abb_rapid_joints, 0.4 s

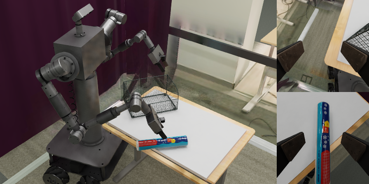R joints 124 -100 -78 -96 18 95 -12, 546 -217 116, 44 24 -87, 48 -88 0, 78. L joints 93 113 -86 -137 7 94 -12, 373 432 148, 58 -1 -82, 0 -100 1, 78. Camera 857 -1477 1270, -28 78 -56, 94 34 0
T_ROB_R: MoveAbsJ [124.5,-100.4,-78.3,-95.6,18.0,94.9,-11.8], vmax, fine, tool0;
T_ROB_R: g_MoveTo 77.8;
T_ROB_L: MoveAbsJ [93.0,112.8,-85.6,-136.6,7.5,94.1,-12.4], vmax, fine, tool0;
T_ROB_L: g_MoveTo 78.0;

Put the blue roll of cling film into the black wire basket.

T_ROB_R: MoveAbsJ [120.7,-101.2,-80.0,-90.3,17.8,86.2,-13.7], vmax, fine, tool0;
